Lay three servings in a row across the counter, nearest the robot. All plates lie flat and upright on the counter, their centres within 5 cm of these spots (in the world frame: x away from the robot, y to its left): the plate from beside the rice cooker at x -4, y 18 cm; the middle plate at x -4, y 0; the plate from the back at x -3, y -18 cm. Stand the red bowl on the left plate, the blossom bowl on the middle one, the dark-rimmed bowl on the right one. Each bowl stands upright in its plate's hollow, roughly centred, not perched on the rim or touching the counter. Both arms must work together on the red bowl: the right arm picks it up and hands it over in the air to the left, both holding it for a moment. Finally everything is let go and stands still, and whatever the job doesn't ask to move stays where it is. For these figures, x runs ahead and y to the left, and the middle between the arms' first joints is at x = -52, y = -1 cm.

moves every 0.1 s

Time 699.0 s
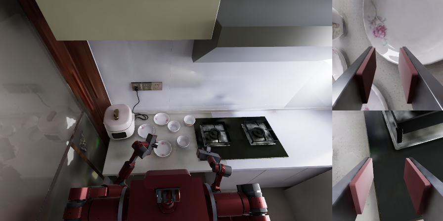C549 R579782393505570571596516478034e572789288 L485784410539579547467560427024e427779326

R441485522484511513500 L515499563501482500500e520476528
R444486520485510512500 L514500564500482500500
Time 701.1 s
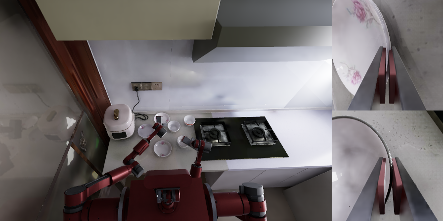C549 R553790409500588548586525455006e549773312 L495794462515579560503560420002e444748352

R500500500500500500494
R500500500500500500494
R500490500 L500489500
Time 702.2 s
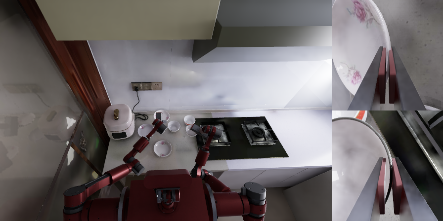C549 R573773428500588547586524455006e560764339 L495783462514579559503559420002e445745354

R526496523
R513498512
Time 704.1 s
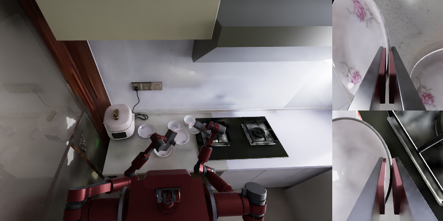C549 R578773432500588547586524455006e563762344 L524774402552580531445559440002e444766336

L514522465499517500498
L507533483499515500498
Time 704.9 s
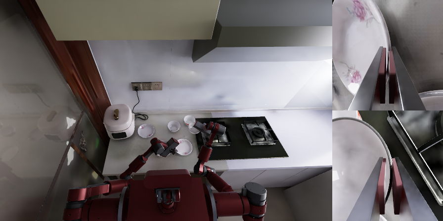C549 R578773432500588547586524455006e563762344 L527794395558580516431558457002e436772334

L500505500500500500516
L500500500500500500516
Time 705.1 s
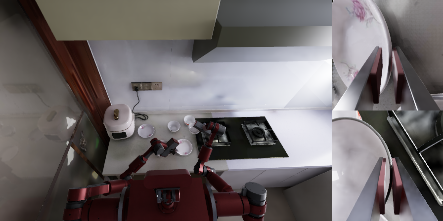C549 R578773432500588547586524455006e563762344 L527794395558580516431559457014e436772333

L500499500500500500507
hold
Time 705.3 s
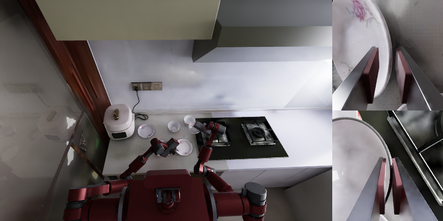C549 R578773432500588547586524455006e563763343 L527794395558580516431559457018e436772333

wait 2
R489502486 L489486498500499500507
R478504472 L479472496501497501507
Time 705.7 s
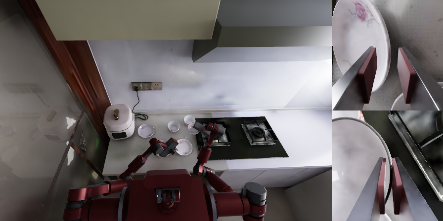C549 R575772429500588548586524455006e561764341 L524790394558580516432558456023e435772333

R467507459 L462474506503490503500
R461507452 L448481517505484504500
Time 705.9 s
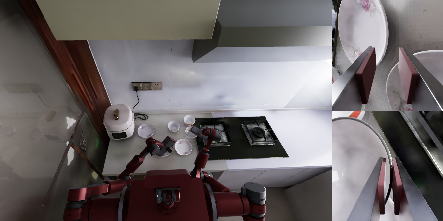C549 R568774419500588548586524455006e556767333 L515784396554581524435558451024e432773334

R458508450 L440492525505482505500
R458509450 L437501528505483505500
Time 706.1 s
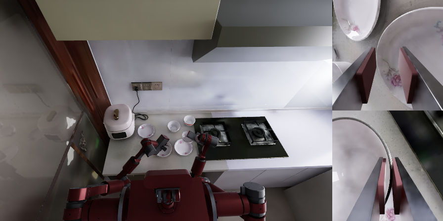C549 R559775409500588548586524455006e551769323 L502783401547581533439558446024e428775333

R469519462 L435504529505483505500
R480529475 L435504529505482505500
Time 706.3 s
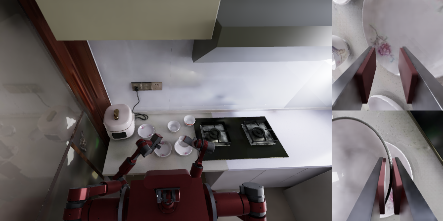C549 R554780402500588548586524456006e548772314 L489784406539582542444558440024e421777332

R491526487 L436503529505482505500e466505502
R497519495 L436503529505483505500e465504503
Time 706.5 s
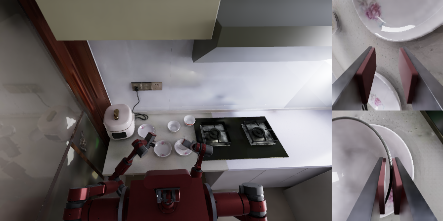C549 R552785399500588547586524455006e548774308 L475785412530582549450558435024e415778332

R500513500 L437503528505484505500
R500510500 L440503527505484505500
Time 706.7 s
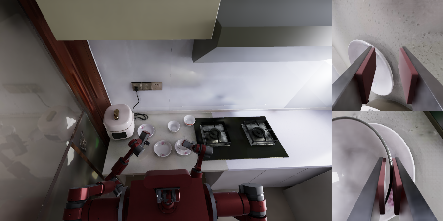C549 R553787399500588548586525455006e548775307 L462785417521581555456558432024e409778332

R500506500500500501517 L454502521504488504500
R500503500500500501517 L466502515503491503500
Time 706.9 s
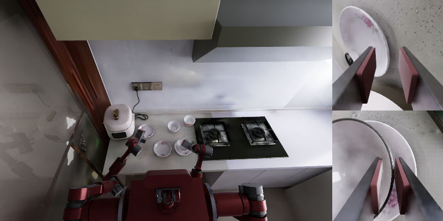C549 R552788400499588548586525456018e548775306 L453785421514579559460559430024e406779332

R500501500500500500509 L483501507501495501500
L495500502
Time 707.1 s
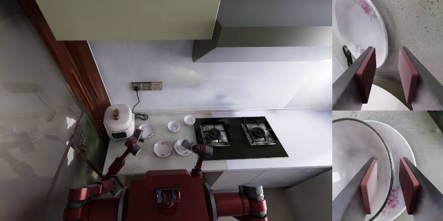C549 R552788400499588548586525456023e548775306 L449785422512579560462560429024e405779332

hold
hold
hold
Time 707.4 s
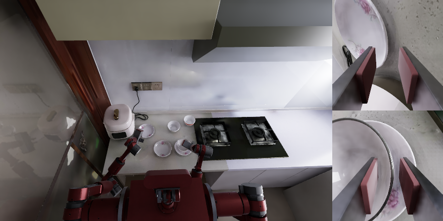C549 R552788400499588548586525456023e548775306 L449785422512579560462560429024e405779332

R500487493501500500511 L503511509
R499473486501500500511 L505522518
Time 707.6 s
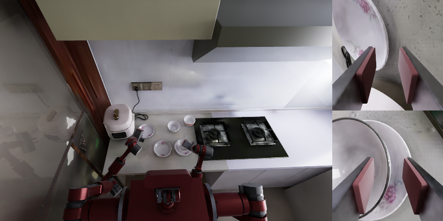C549 R553785397499588548586525455032e548774306 L450788425512579560462560429024e404779332

R495467499503497501500 L503520516
R491465514506494501500 L502514511
